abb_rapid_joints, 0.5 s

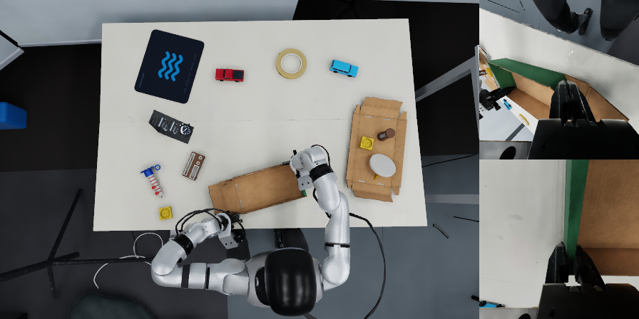R joints -97 -23 105 61 -40 -71 22, 324 -95 25, 0 -2 -100, -23 97 -2, 9. L joints -35 98 -61 -37 38 -21 -19, 152 124 38, 12 -49 -86, -22 83 -51, 0. Camera 224 109 1222, 11 0 -99, -4 -100 0
T_ROB_R: MoveAbsJ [-97.0,-23.5,104.8,61.4,-40.2,-70.8,22.1], vmax, fine, tool0;
T_ROB_R: g_MoveTo 8.8;
T_ROB_L: MoveAbsJ [-35.2,97.7,-61.2,-37.4,37.5,-21.5,-19.3], vmax, fine, tool0;
T_ROB_L: g_MoveTo 0.0;

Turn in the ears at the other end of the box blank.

T_ROB_R: g_MoveTo 0.0;
T_ROB_L: MoveAbsJ [-45.1,86.8,-59.3,-24.4,31.3,-29.7,-28.5], vmax, fine, tool0;
